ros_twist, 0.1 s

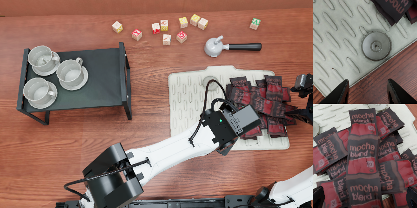R 300 -369 138, 26 58 -77, 91 -41 -1, 83. L 207 -122 122, 22 -15 -96, -63 -78 -2, 38. Camera 25 36 895, 35 2 -94, -3 -100 -3

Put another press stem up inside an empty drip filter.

right_twist: {linear: {x: 0.000, y: 0.000, z: 0.000}, angular: {x: 0.00, y: 0.00, z: 0.00}}
right_gripper: {position: 0.082}
left_twist: {linear: {x: 0.008, y: -0.009, z: -0.032}, angular: {x: 0.00, y: 0.00, z: 0.00}}
left_gripper: {position: 0.038}
